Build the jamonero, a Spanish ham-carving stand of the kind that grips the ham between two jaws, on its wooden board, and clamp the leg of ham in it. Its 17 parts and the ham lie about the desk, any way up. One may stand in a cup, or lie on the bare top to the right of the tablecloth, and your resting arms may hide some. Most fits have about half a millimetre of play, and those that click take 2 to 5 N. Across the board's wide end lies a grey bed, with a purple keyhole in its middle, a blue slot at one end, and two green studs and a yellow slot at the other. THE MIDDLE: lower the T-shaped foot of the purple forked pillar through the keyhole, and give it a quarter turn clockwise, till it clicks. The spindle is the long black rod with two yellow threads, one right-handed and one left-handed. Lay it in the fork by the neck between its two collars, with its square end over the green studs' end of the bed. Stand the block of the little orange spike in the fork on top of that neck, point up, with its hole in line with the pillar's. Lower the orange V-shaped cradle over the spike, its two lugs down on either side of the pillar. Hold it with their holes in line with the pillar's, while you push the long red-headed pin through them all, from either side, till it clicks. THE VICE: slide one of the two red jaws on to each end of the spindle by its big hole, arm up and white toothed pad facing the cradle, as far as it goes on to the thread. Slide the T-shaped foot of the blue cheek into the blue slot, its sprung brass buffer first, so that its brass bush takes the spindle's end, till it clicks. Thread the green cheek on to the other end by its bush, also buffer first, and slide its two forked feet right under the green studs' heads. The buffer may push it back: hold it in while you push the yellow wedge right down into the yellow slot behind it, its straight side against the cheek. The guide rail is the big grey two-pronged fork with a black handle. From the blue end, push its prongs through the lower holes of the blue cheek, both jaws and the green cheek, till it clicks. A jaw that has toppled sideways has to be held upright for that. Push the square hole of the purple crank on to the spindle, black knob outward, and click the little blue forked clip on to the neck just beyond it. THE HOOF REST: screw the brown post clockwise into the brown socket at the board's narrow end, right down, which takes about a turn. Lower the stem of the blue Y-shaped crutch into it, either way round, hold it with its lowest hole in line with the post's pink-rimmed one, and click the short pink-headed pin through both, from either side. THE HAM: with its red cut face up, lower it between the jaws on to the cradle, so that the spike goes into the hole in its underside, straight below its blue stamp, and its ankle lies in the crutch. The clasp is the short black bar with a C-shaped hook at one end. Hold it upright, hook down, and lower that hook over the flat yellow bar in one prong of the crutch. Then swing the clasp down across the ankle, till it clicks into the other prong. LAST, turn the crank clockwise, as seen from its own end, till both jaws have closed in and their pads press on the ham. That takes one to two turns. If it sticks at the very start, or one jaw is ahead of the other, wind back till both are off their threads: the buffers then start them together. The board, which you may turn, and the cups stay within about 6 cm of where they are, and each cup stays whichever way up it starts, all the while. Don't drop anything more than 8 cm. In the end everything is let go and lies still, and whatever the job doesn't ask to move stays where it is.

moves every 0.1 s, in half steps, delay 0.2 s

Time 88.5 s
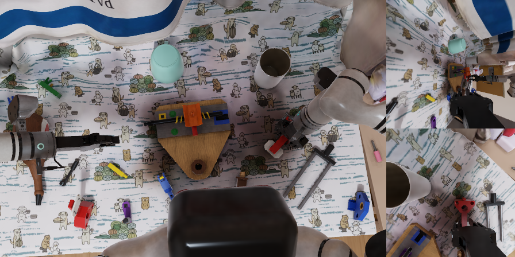C578 R561732290490599492572501431031e610644266 L455706285578561515560420508020e399650220

R501508496
R503510497
R503510499
R503510497
